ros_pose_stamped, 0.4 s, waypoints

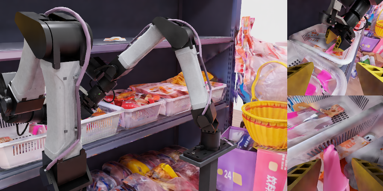R 402 13 91, 34 65 -68, 88 -48 -1, 57. L 327 119 143, 44 -85 -29, -88 -47 3, 81. Camera -482 489 412, 71 -66 -25, -68 -73 0
right_pose: {position: {x: 0.4016, y: 0.0134, z: 0.0911}, orientation: {x: -0.790, y: -0.465, z: -0.340, w: 0.209}}
right_gripper: {position: 0.0566}
left_pose: {position: {x: 0.3275, y: 0.1191, z: 0.1429}, orientation: {x: 0.694, y: -0.406, z: 0.505, w: 0.315}}
left_gripper: {position: 0.0808}

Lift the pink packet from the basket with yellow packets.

right_pose: {position: {x: 0.3970, y: 0.0128, z: 0.0735}, orientation: {x: -0.804, y: -0.473, z: -0.305, w: 0.191}}
right_gripper: {position: 0.0562}
left_pose: {position: {x: 0.3277, y: 0.1189, z: 0.1431}, orientation: {x: 0.693, y: -0.406, z: 0.506, w: 0.315}}
left_gripper: {position: 0.0800}
